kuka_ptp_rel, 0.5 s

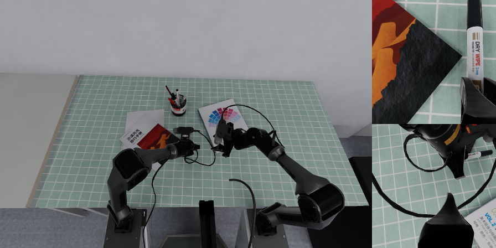R joints 25 77 -57 32 53 -68, 266 -81 197, 16 59 -79, 98 -20 5, 50. L joints -52 105 -64 41 39 -78, 321 54 39, 45 4 -89, 2 -100 -4, 14. Camera -101 33 949, 52 1 -86, 2 -100 0

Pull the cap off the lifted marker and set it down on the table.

R: PTP_REL {A1 1.83, A2 6.73, A3 -4.71, A4 2.39, A5 2.65, A6 -6.45}
R: GRIP(49.6)
L: PTP_REL {A1 5.42, A2 -11.91, A3 9.02, A4 -14.21, A5 -7.66, A6 35.20}
L: GRIP(0.0)
